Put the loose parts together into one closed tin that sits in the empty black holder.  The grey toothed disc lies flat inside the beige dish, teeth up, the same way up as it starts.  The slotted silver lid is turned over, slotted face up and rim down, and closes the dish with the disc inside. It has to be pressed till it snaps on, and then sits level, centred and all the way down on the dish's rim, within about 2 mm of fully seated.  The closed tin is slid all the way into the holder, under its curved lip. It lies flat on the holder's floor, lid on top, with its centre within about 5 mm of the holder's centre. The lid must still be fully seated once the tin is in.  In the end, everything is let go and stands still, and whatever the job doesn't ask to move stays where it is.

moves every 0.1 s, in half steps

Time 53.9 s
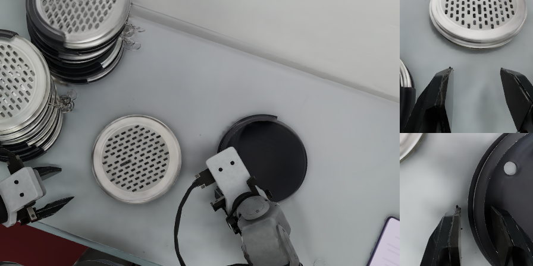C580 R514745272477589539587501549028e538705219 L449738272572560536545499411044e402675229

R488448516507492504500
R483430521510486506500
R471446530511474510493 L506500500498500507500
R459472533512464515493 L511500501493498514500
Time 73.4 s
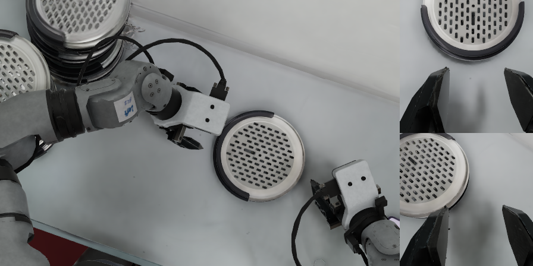C580 R552729274472571565592501538050e557685201 L506729291552583481466500406052e441682281

hold
hold
hold
hold
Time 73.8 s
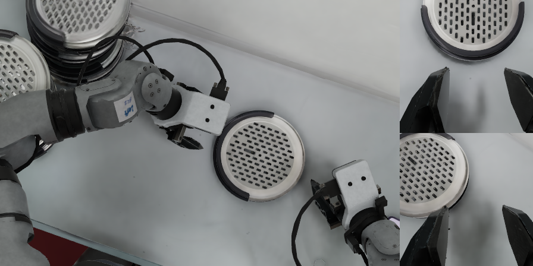C580 R553729274472571565592501538050e557685201 L506729291552583481466500406052e441682282

hold
hold
hold
hold
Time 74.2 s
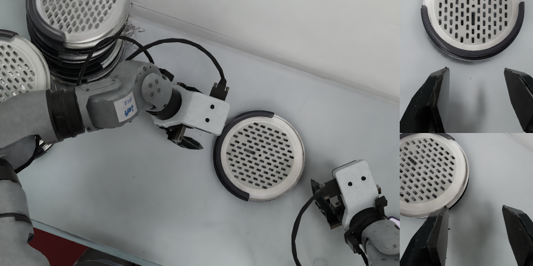C580 R553729274472571565592501538050e557685201 L506729291552583481466500406052e441682282

done
